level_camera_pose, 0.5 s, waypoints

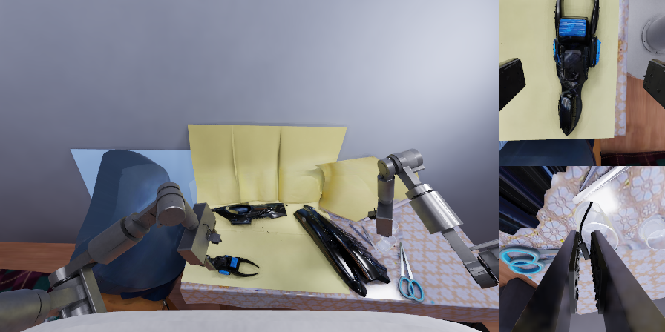R 510 732 455, 31 94 -12, 46 -4 89, 7. L -126 717 367, 27 96 -3, -10 0 -99, 94. Base. Camera 841, -1 65 76, 100 1 0
R628683364531594488546496589007 L469679342527596497490500401094 B500500500

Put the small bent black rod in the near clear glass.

R638683362535593486537500593006
